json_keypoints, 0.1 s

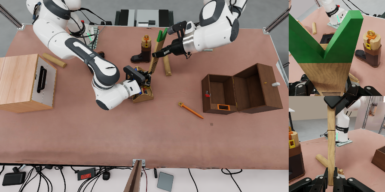R 453 55 252, -69 62 -37, 64 76 8, 13. L 394 94 364, -26 -69 -68, -69 62 -37, 61. Camera 836 32 936, -32 -1 -95, -2 100 0
{"right": {"points": [536.1, -19.5, 296.4, 442.6, 42.8, 251.1, 463.7, 67.8, 253.8]}, "left": {"points": [424.3, 176.0, 446.1, 365.9, 118.8, 349.4, 421.5, 68.4, 379.4]}}

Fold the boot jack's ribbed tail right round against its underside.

{"right": {"points": [536.1, -19.5, 296.4, 446.7, 47.7, 251.6, 459.6, 62.9, 253.3]}, "left": {"points": [424.3, 175.8, 446.2, 357.9, 126.2, 345.0, 429.5, 61.0, 383.7]}}
